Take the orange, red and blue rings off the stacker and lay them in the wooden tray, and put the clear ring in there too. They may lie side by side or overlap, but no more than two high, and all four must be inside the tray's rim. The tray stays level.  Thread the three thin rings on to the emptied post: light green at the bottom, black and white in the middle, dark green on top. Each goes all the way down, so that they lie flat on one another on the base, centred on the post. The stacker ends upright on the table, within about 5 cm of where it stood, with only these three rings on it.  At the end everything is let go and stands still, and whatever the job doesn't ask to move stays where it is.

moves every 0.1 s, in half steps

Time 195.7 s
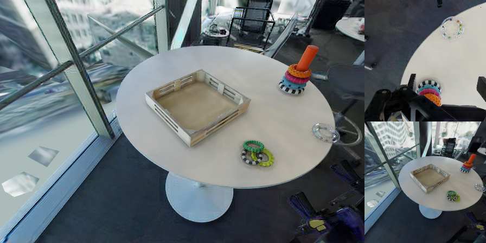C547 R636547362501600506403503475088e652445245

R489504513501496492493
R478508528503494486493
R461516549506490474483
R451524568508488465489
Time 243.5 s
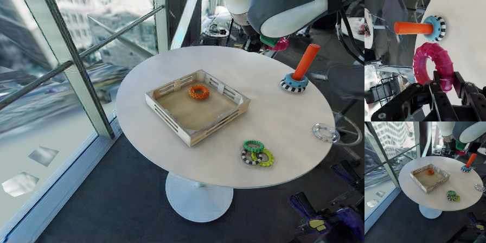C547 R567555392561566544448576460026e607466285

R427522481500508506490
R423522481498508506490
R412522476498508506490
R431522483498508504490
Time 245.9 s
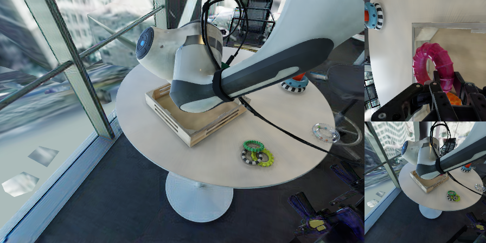C547 R531597379559570540444571457026e583500291

R488576507501506508490
R489574509501506508490
R491560509501506508514
R491544509501506508514
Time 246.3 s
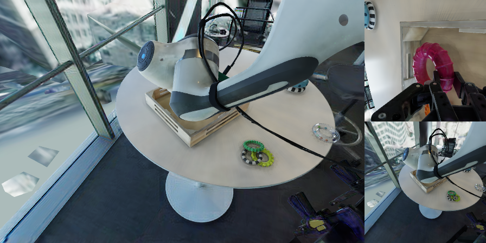C547 R531604378559570540444571457030e582504292

R486516499503506508514
R481492487503506508506
R514470499503506508500
R549454509500506506500
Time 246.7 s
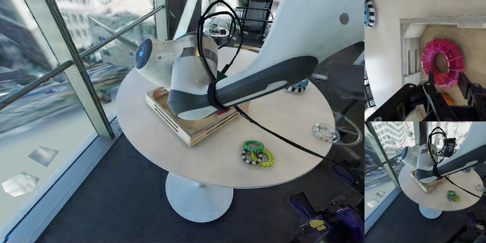C547 R530601379558570541444571458040e582503292

R581450518500506504500
R598456523500506504500
R600466523
R602478521
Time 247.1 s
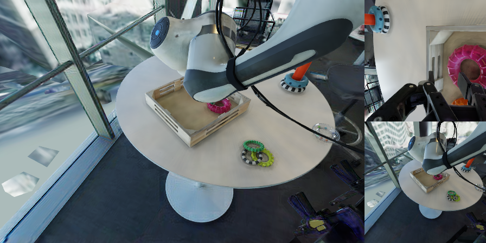C547 R541592384559570539442571460040e587492292

R602484521
R602486521500498502500
R604490521
R604494523
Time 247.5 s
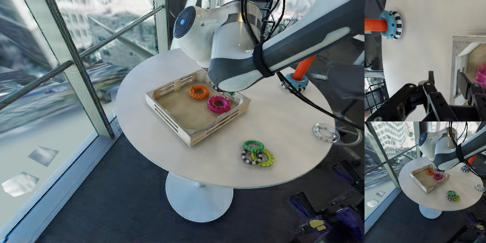C547 R555589388560570539442572461040e593484293

R604498523500496502500
R604502523
R602504523
R600506523
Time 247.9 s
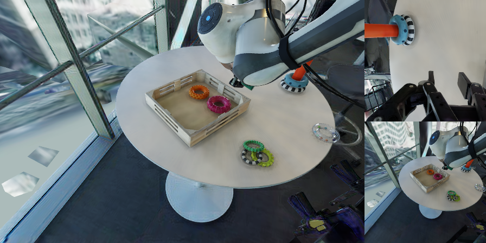C547 R569588393561569540443573461040e599478293

R571508513
R571510515
R575510517500496502500
R586512522
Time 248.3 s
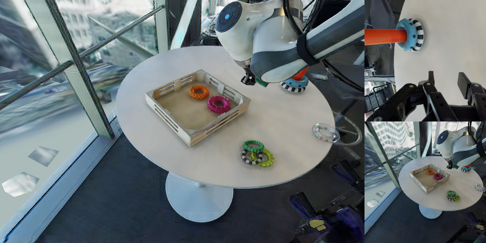C547 R580588397561568540444573461040e603475294

R596516525
R598518527
R598518527
R596520527
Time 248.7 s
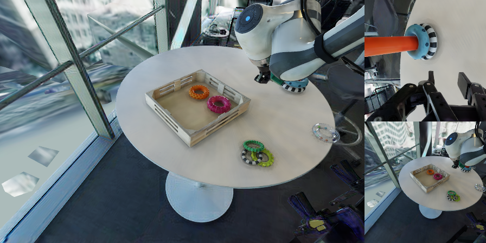C547 R594589402562568540444574461040e607473296

R594522526500498504500
R592522524
R563520514
R555524512
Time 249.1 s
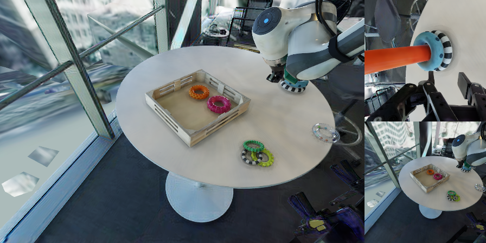C547 R607591407562567540445574462040e611473298

R547528513
R545530513
R543532515
R535532514
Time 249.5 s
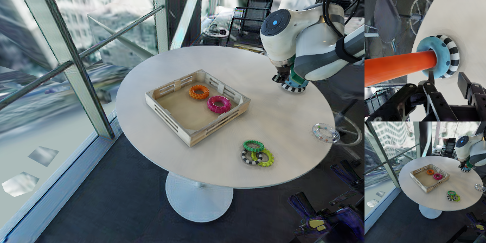C547 R613593408562568540445574461040e612473299

R525536512
R517538511
R513538511
R513538511
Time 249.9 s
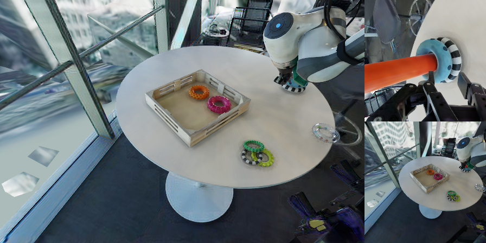C547 R616596409561568540445573461040e613474300

R513538513
R513538515
R511534515
R507528516
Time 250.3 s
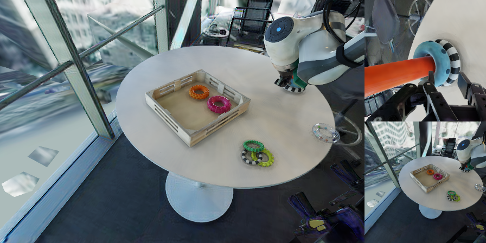C547 R617598409561568540445573460040e613475301

R505524516
R503520516
R501520514
R503520514
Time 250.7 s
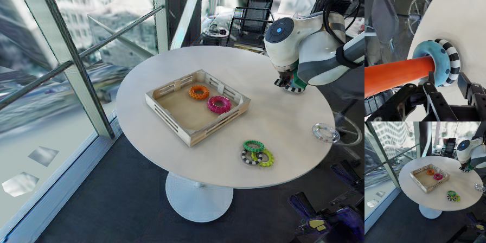C547 R617599409561568540445573460040e613475302

R503518512
R503512510
R500506506
hold
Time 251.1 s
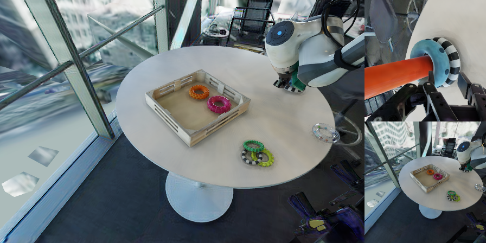C547 R618601411560569541443573461040e612477303

hold
R498496498
R500498496
R500498496
R500498496
R500498496
R500498496
R500498496
R500498496
R500498496
R500498496
R500498496
R500498496
R500498496
R502498496
R502498496
R502498496
R502498498
R502496498
R502496498
R508504505
R515512511
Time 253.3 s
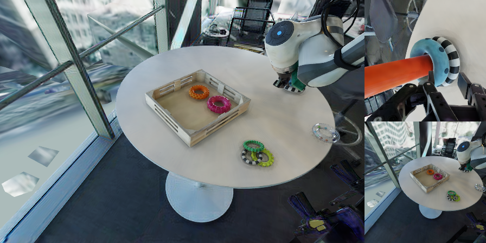C547 R618601411560569541443573461040e612477303

R519518515
R519522517
R517528519
R515532519500498500500
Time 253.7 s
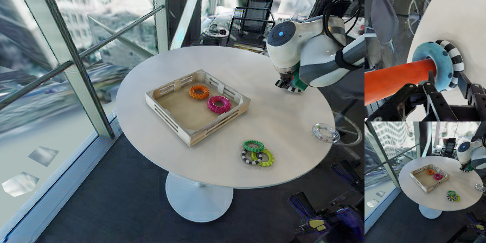C547 R620602411561568541444573461040e613477303

R511530519
R509530519
R509530519
R507528518
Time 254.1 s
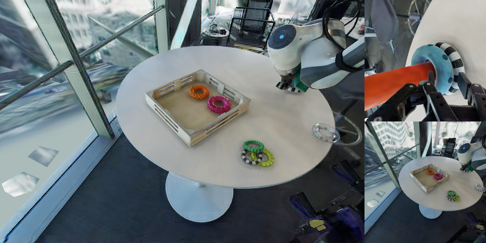C547 R622603411561568541444573461040e613478304

R505526518
R503522518
R501520518
R501518518
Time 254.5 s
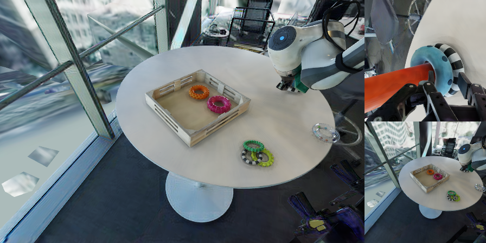C547 R622604411561568541444573461040e613478305

R501518518
R501516518
R499512516
R499508512
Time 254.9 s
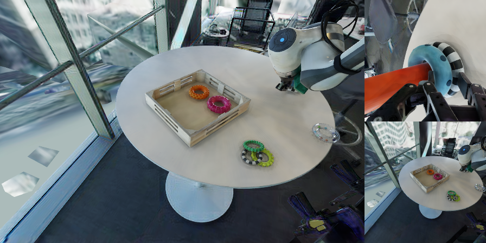C547 R623606413560568541444573461040e613480306

R496502506
hold
hold
R500496498
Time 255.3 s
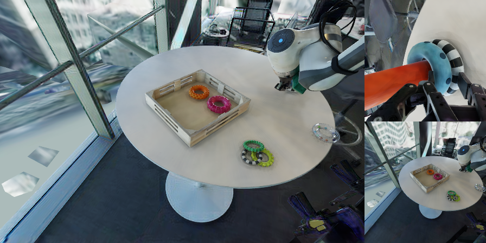C547 R622607414560568541444573461040e612481306

R500498496
R500498496
R500498496
R500498496
R500498496
R500498496
R500498496
R502498496
R502498496
R500498496
R502498496
R502498496
R502498496
R502496496500500500494
R504494498500500500494
R504494498500500500490
R504496498500500500495
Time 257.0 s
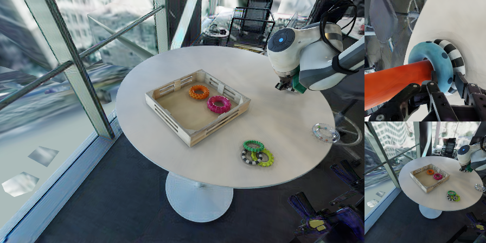C547 R622606414560568542444573461030e612480306

R504498500500500500476
R504502498498500500480
R504504498498500500481
R504504500498500500481
R504504500498500500482
R504504500
R504504500
R504504500
R502504500
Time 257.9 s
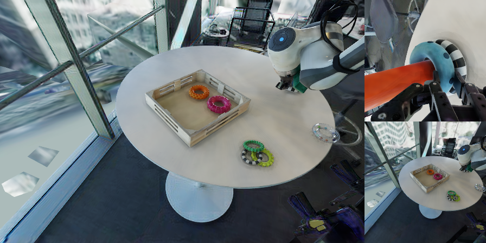C547 R623606414560568542444573461026e613480306

R502504498
hold
hold
hold
hold
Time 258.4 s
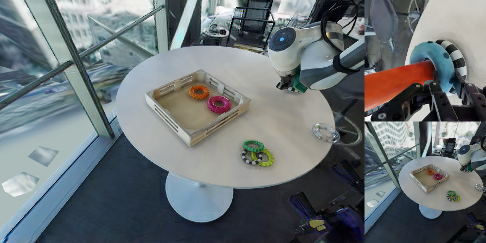C547 R623606414560568541444573461026e613480306

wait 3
R501486490
R505468480
R505442480
R501416484
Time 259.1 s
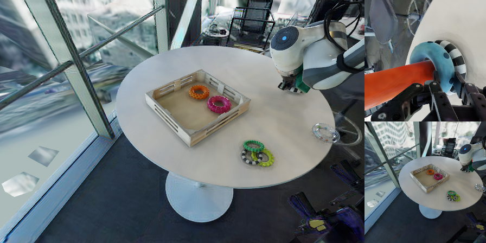C547 R624604412560569541444573460026e614478305

R495384492
R496362494
R495348492
R493346490
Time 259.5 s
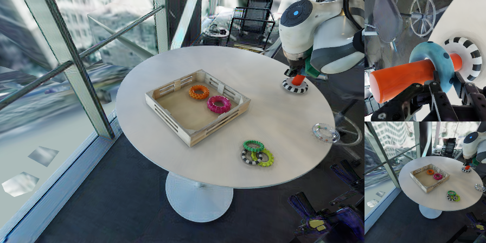C547 R624588413560569541444572460026e618469299

R493348486
R493350484
R494358496
R495364508
